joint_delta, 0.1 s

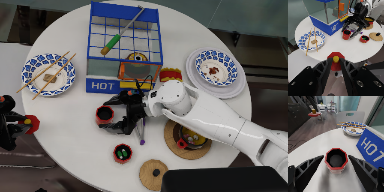R joints -47 -57 21 -83 34 18 31, 425 60 44, 20 81 -54, 97 -24 0, 69. L joints 39 4 -10 -110 -57 13 -28, 367 277 125, 41 -56 -72, -81 -59 -1, 16. Camera 5 141 856, 50 -23 -83, -13 -97 19

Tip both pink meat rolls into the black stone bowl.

R500503500498500501500501 L500500500500500500500484
